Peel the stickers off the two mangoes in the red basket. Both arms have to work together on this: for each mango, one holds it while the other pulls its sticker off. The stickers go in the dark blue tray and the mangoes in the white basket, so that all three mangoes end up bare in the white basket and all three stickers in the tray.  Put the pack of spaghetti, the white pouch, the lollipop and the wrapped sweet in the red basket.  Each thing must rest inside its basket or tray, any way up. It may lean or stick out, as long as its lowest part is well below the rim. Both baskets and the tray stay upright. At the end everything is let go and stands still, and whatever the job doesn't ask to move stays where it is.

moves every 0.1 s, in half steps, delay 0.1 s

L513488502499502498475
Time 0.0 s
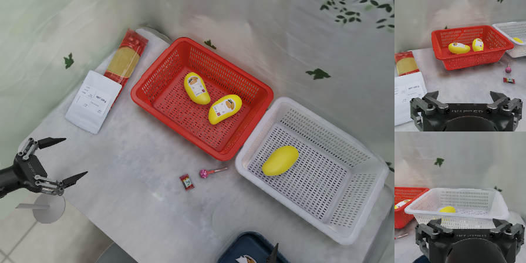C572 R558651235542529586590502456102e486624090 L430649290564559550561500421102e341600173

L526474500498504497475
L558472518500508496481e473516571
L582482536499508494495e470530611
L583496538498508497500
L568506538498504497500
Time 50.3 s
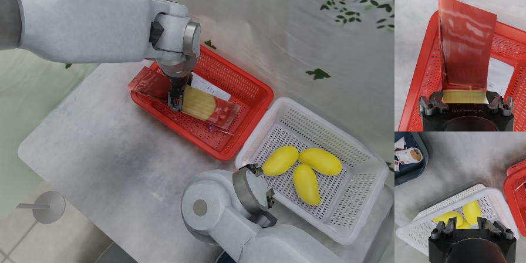C572 R541649273545586524459497591042e566548200 L493671334506600503534495594084e433534291

Re492480505 L498520513502508503490
Re492480505 L500506507
R505496504 L500498504
L500496504
L500496504
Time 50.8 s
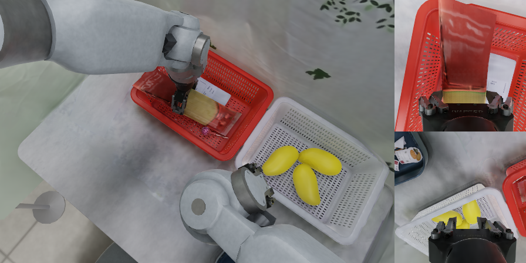C572 R541649273545586524458497591042e566547201 L494676335503600504540495591084e438538290

L502498503
L502498503
hold
hold
hold
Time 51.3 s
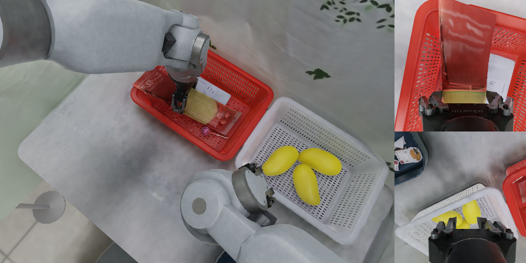C572 R541649273545586524458497591042e566546201 L494675335503600504540495591084e438537290

hold
R500500500500500500540 L500500500502500499519
R500500500500500500540 L500500500502500499519
R500500500500500500540 L500500496498500501517
R500500500500500500530 L497506492498500501506
R500500500500500500518 L500506496
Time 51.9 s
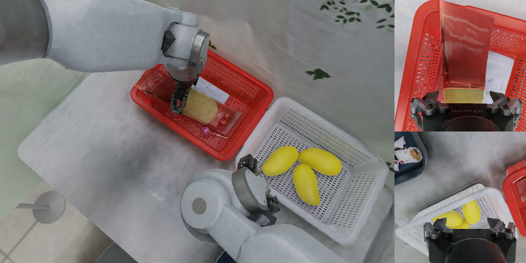C572 R541649273545586524458497591088e566546201 L494674336504600505540494591101e437537290

R500500500500500500508 L499504494
L498502497
hold
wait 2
L499486498
L499472498
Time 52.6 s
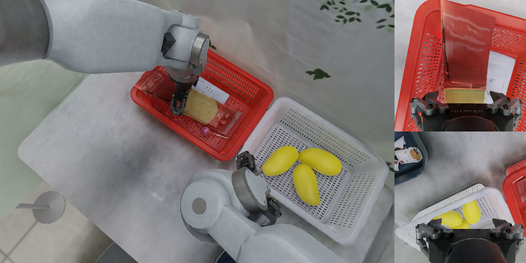C572 R541649273545586524458497591101e565546201 L494675335504600505540494591101e437536290

L499440498501500497500
Re493484504 L497418495500498496500
Re492480505 L496408493500498493500
R503496501 L496412490501500490500e443442491
L496436490500500493500e452460495
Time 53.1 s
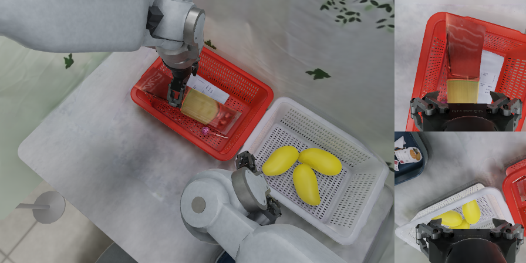C572 R541649274545586524458497591101e565544201 L494657335508600506539492592101e431525288

L499456491
L500480493
L500492500
hold
hold
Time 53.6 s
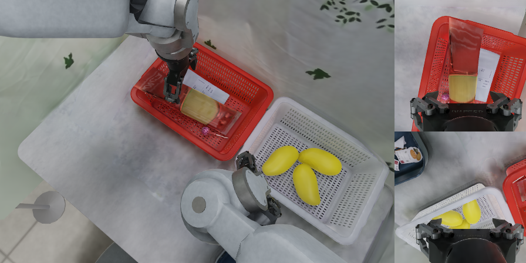C572 R541649273545586524458497591101e565544201 L494650334511599505538491592101e425520287

hold
hold
hold
hold
hold
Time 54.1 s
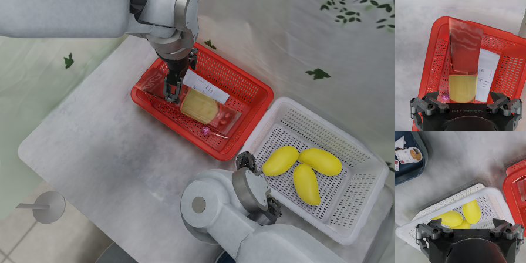C572 R541649273545586524458497591101e565544201 L494650334511599505538491592101e425520287

hold
hold
hold
hold
hold
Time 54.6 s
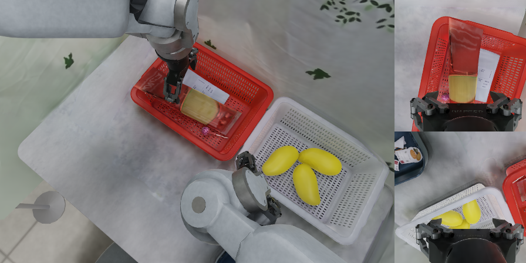C572 R541649273545586524458497591101e565544201 L494650334511599505538491592101e425520287

hold
hold
